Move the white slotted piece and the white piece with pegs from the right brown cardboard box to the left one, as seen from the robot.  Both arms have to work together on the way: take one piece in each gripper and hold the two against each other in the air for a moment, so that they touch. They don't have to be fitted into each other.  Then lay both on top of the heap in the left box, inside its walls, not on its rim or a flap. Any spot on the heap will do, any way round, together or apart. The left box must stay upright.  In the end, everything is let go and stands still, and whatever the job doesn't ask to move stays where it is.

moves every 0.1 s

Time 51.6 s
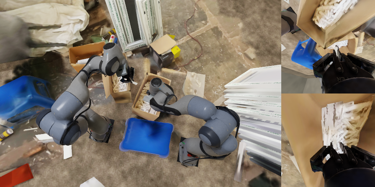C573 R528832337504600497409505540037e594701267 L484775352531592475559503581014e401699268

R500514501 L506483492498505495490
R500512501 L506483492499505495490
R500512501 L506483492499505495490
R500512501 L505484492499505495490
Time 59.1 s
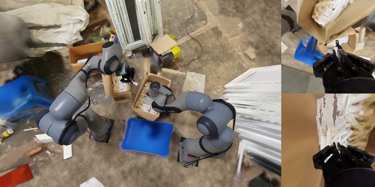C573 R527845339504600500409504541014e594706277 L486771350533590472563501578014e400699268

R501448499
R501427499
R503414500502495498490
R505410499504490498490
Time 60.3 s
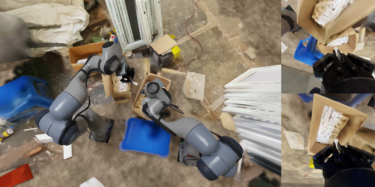C573 R513790336498598522400499498014e588697232 L486771350533590472563501578014e400699268

R455457476508474500490
R453460481508474501490
R466469493506479501490
R480478502504485500490
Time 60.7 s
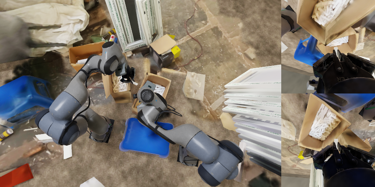C573 R500780331492595529403499476014e588698228 L486771350533590472563501578014e400699268

R491486507502489500490
R495490509501491499490
R495491511501492499490
R494491512501492500490
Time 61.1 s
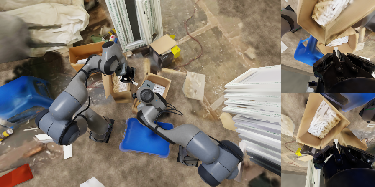C573 R498778332490595531404500470014e588698228 L486771350533590472563501578014e400699268

R493491512501492500490
R494493510500494500490
R496495507500495499490
R497495505499495499490
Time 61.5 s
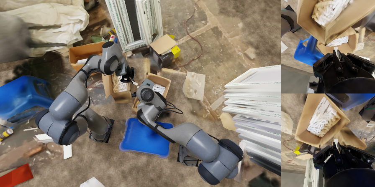C573 R497777334489594532405500468014e588697229 L486771350533590472563501578014e400699268

R497496504499496499490
R497495504499496499490
R498496504499496499490
R498496504499496499490
R498496503499496499490
R498496503499496499490
R498496503500496499490
R498495503500496499490
R498496503499496499490
R498496503499496499490
R498496503499496499490
R498496503499496499490
R498496503499496499490
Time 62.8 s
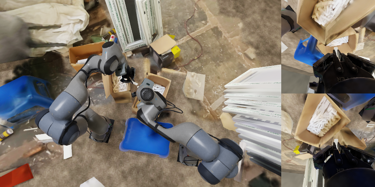C573 R497777334489594532406500467014e588697230 L486771350533590472563501578014e400699268

R498496503499497500490
R499498501
hold
R499500497
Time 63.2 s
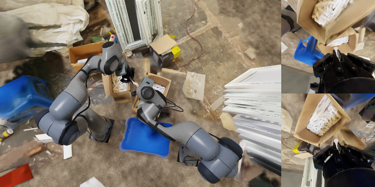C573 R497776336488594532406500465014e588697231 L486771350533590472563501578014e400699268

R499500496
R499500496
R499500496
R500500497
R500500497
R499497498 L501502499
R498495500 L502505498
R497493501 L503507497
R497492501 L504508496
R497492502 L505508496
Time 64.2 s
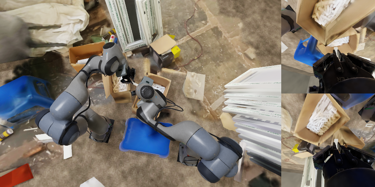C573 R496774336488594531406500465014e588697231 L486773349533590472563502578014e400699268

R497493502 L505508496
R497493502 L504507496
R495491503 L504508496
R494489504 L504508495
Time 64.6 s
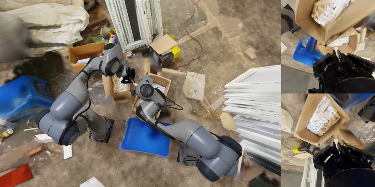C573 R496775336489595529406500465014e588697233 L487774349533590472562501578014e400699268

R500500500500500500490 L500500500
L500500500
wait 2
R500499500 L500501499
R499498501 L501502499
R499498501 L501502499
R499498501 L501502499
R499498501 L501502499
R499498501 L501502499
R499498501 L501502499
R499498501 L501502499
R499498501 L501502499
R499498501 L501502499
R499498501 L501501499
R499498501 L501501499
R499498501 L492492507501500502490
R499498500 L483482515502500503490
R499498500 L470483523505500507490
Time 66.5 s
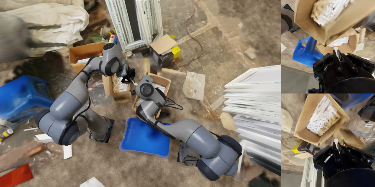C573 R496774337488595530406499465014e588697233 L486773351533590473562501579014e400699267

L458486529508500512490
R503503497 L450489532510500515490
R504505497 L460489523507500512490
R505505496 L459490522507499513490
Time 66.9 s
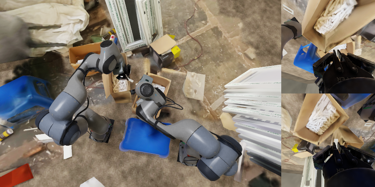C573 R495773337487594531406499465014e588697233 L476773358525595481561500579014e401699267

R505505496 L455492524509499515490
R505506496 L451493527510499517490
R505505496 L450498528512498519490
R505505496 L451502529513497520490
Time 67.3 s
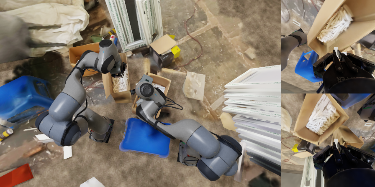C573 R495773337487594531406499465014e588697233 L465774364512599489561501579014e401699266

R505505496 L461503525512497517490
R505505496 L467513521513497518490
R505505496 L470521517513497518490
R505505496 L473523515512497517490
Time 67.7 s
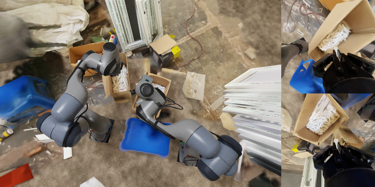C573 R495773337488595530406499465014e588697233 L457780370497600499560502580014e403699265

R504505497 L479521511510497514490
R502503498 L482517509508497511490
R501501499 L485512509507498509490
L486508509506498508490
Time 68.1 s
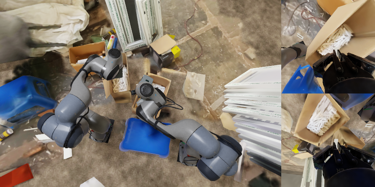C573 R496774337488595529406499465014e588697233 L455788370490599504559502581014e405699264

L487505509506498507490
L488503509506498507490
L488501510505498506490
L488500509504498506490
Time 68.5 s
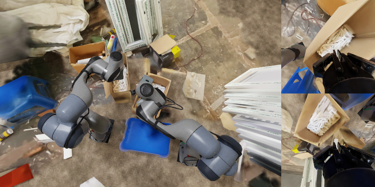C573 R496774337488595529406499465014e588697233 L455791370488599506558502581014e405699264

L489500510504499505490
L489500510504499505490
L490498510504499505490
L490496510503498505490
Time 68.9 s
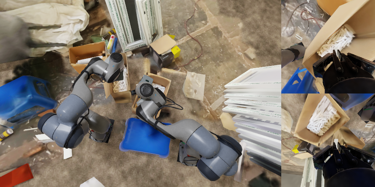C573 R496774337489595529406500465014e588697233 L454793369487599507559502581014e405699264

L490494511503498505490
L490493511503498505490
L490493511503499505490
L490493511503499505490
L490493511503499505490
L490493511503499505490
L490493511503499505490
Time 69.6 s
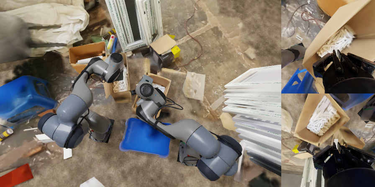C573 R496774337489595529406500465014e588697233 L453793370486599508558502581014e405699263

L493493509503499504490
L497494507502499502490
L499495505
L500495504
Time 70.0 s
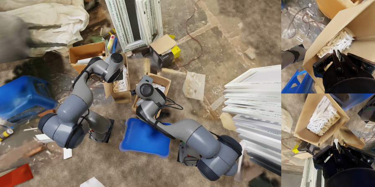C573 R496774337489595529406500465014e588697233 L452793371484598509558502582014e406699263

L500496504
L500496504
L500496504
L500496504
L500496504
L500496503
L500498502
hold
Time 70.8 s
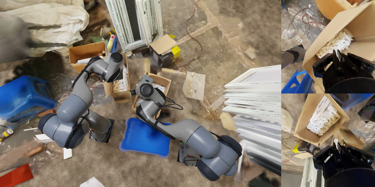C573 R496774337489595529406500465014e588697233 L452791372484598510558501582014e406699263

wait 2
L500513499
L501525499498499501490
L501540499
L501552499
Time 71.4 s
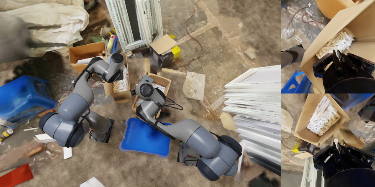C573 R496774337489595529406500465014e588697233 L452796372483598510557502582014e407698265

L500549498
L500548498
L499543498
L499539498
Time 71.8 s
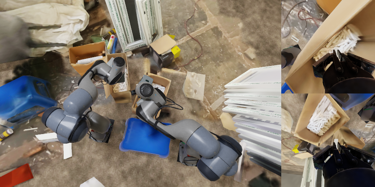C573 R496774337489595529406500465014e588697233 L452809372483598509557503582014e410697271

L498531498
L498527497
L499523498
L499521497
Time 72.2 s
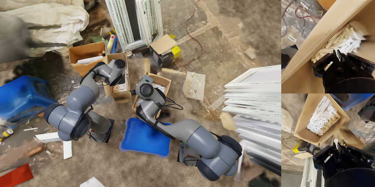C573 R496774337489595529406500465014e588697233 L452816373483598508557503582014e412696275

L499519497
L498518497
L498517497
L498514497
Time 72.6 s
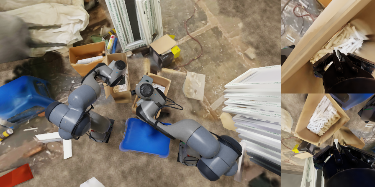C573 R496774337489595529406500465014e588697233 L452820372483598508557503582014e413696277

L498514497
L498514497
L498512497
L498510497500500500514
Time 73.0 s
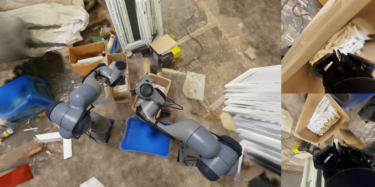C573 R496774337489595529406500465014e588697233 L452822372483598508557503582014e414696278

L498508497501500500514
L498507497501500500514
L498507497500500500507
L498507496
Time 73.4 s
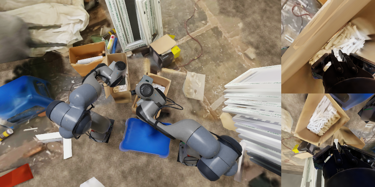C573 R496774337489595529406500465014e588697233 L452822373483598509557503582028e414696278

L498506497
L498506497
L498506497
L498506497
L498506497
L499506497
L499505498
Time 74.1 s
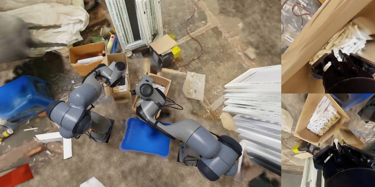C573 R496774337489595529406500465014e588697233 L452823372483598508557503582028e414696279

L500503498
hold
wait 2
L500485500
L500470500
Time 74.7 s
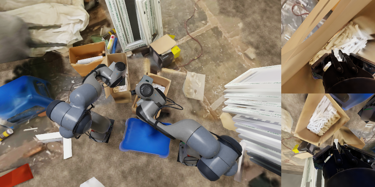C573 R496774337489595529406500465014e588697233 L452823372482598508557503582028e414696279

L500468500
L500455498
L500447496
L501441494
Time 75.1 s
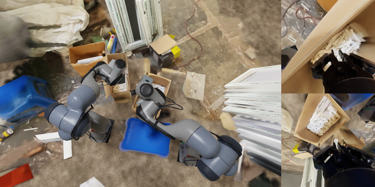C573 R496774337489595529406500465014e588697233 L451814374481598509556503583028e412696275

L502451492
L504451491499502497500
L505451489498502497500
L506447489497502497500
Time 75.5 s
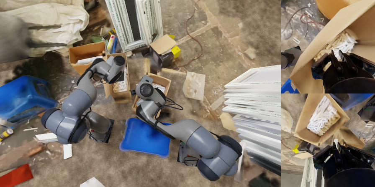C573 R496774337489595529406500465014e588697233 L450802375479597511555502583028e409697269

L507456488497502496500
R491498504 L507454488496502496500
R482495509 L505453487496502496500
R472494513 L504447487496502496500
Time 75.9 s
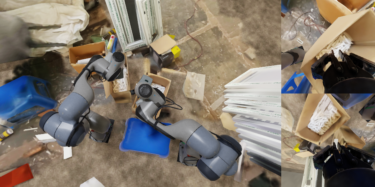C573 R495772338490594532406502466014e587697235 L449790375478597512555502584028e407698265

R473497511497499501490 L506457487496503495500
R470500514494504503490 L498458487496503495500
R468501516493508503490 L490460486496503495500
R463501517492511504490 L482457487496503495500
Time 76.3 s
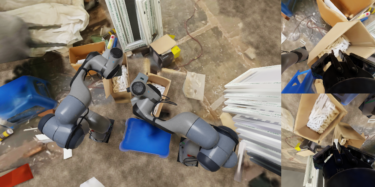C573 R489771341494594533404503472014e587697245 L447780375478597512555502584028e405699262

R467502512493508505490 L485465488496503495500
R468504510492508505490 L477470489496503495540
R471505508492510505490 L469476489496503496540
R470505505491513504490 L461478489497503496540
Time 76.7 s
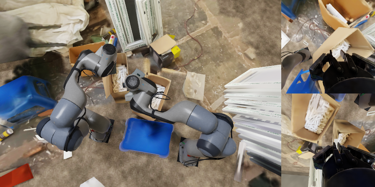C573 R484770346495595529401499484014e587700260 L440773375480597510555503584048e403701259

R473505502493509504490 L469482490497503496540
R473506503493509504490 L466483490498503497533
R473506504493510503490 L462485490498503498521
R471506505492513503490 L456486490499504499508
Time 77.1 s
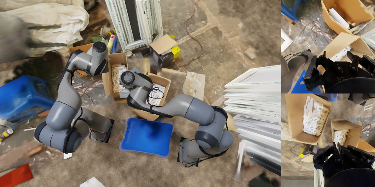C573 R479770348496596526400497498014e585704269 L429770375481598509554503584087e401702256

R473506503493509503490 L466489490499504498500
R472508503493509503490 L465489489499504498500
R472509504493510503490 L462490488498504498500
R471508505493513503490 L456491488498504498500
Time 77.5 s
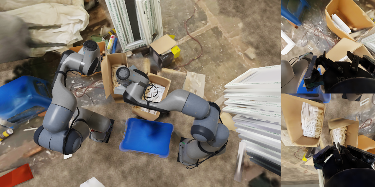C573 R475770350498597522401495512014e581708275 L417768375480598509554503584087e400704253

R474508502494509503490 L466492488498504498500
R473509502493509503490 L465492488499504497500
R473510502493510503490 L463491488499504498500
R472511503493512503490 L458490489499504498500
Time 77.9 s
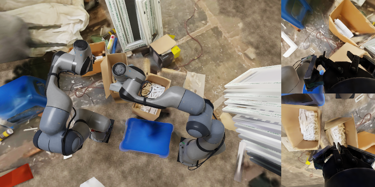C573 R471770352499598518404494526014e576713280 L405767375480598509554503584087e399705251

R475510501494509503490 L468491488499504497500
R472513502493512503490 L468490489499504497500
R471515503492516503490 L467489490499504498500
R469518504491520504490 L475489491499504498500
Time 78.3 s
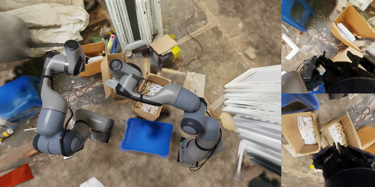C573 R467772354500599514409494542014e570718284 L394766375481598509554503584087e398706249

R467522504491521504490 L486491491499503498500
R468527503490522505490 L495492491499504498500
R470529502490522505490 L500493491498504498500
R473531499489523505490 L501493491498504498500
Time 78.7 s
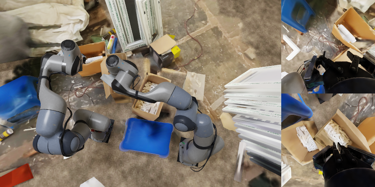C573 R463777358500600508424495564014e562727288 L392766375481598509554503584087e398706249

R476530496489521505490 L501493491498504498500
R478524493491515505490 L501493492499504498500
R481521490492510505490 L501493492499504498500
R483518488493507505490 L501493492499504498500
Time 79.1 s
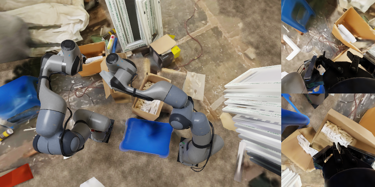C573 R461784359499600503437497578014e558733290 L392766375481598509554503584087e398706249

R484516488494505505490 L501493492499504498500
R485516489495504505490 L501493492499504498500
R485516490495503504490 L501493492499503498500
R486518490495501504490 L502495494499502498500
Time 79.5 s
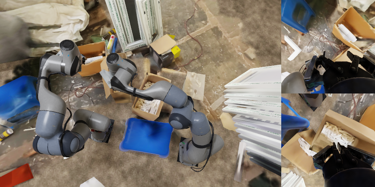C573 R460786359499600501442498582014e558733291 L391764373481598509556503583087e397707248

R486519489496499504490 L503497497
R485519489496498504490 L504499499
R486516489497498504490 L504500500
R487513489497498504490 L504501500
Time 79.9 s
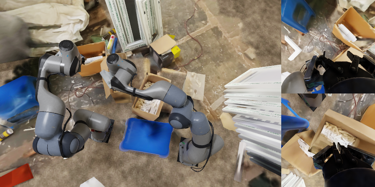C573 R460788359499600501443498582014e558734291 L391764373481598509556503583087e397707247

R487511489497498504490 L503501500
R488510489496498504490 L503501500
R488509489496498504490 L503500500
R488509489496498504490 L503500500
R488509489497498504490 L503500500
R488509489497498503490 L503500500
R488509488497498503490 L502500500
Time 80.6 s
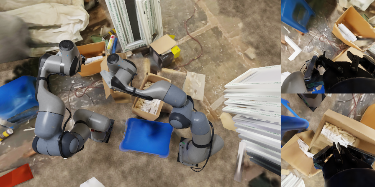C573 R460789359498600501443498582014e559734291 L392764373482598509557503582087e397707248

R488509488497498503490 L502500500
R488509488497498503490
R488509488497498503490
R488509488497498503490
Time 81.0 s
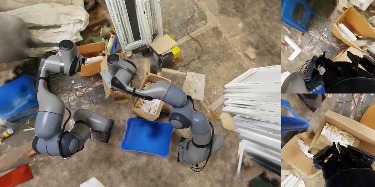C573 R459789358497600500443499582014e559734291 L392764373482598509557503582087e396707248

R490508491497498503490
R494505494498498502490
R497502497
hold
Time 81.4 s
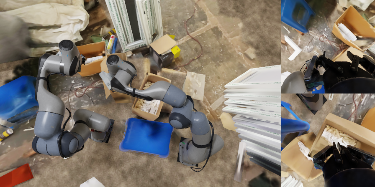C573 R457791356496600498442499582014e559734291 L392764373482598509557503582087e396707248

hold
hold
hold
hold
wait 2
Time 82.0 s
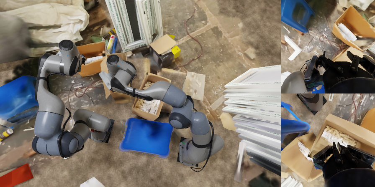C573 R457791356495600497442499582014e559734291 L392764373482598509557503582087e396707248

R500512500
R500525499501498500490
R501538498
R503546498
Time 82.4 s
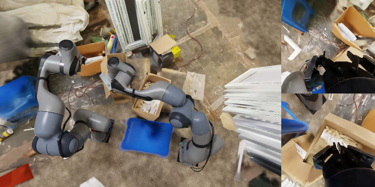C573 R455798356494600498441498581014e560734292 L392764373483598509557503582087e396707248

R505539498
R505536498
R503532498
R502530497
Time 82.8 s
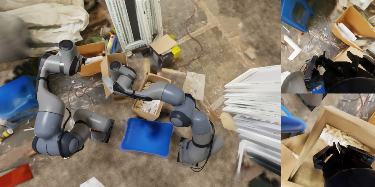C573 R457811356495600498440499580014e561734293 L392764373483598509557503582087e396707248

R501523497
R500519498
R499516499
R498514499
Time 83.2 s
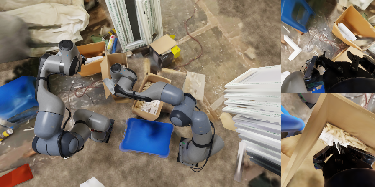C573 R457817356495600498440499580014e561734294 L392764373483598509557503582087e396707248

R497513499
R496513499
R496512499
R496509500
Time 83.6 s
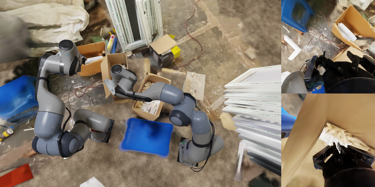C573 R458820356495600498440499580014e561735294 L392764373483598509557503582087e396707248

R496509500
R496509500
R496507500
R496505499500502500514
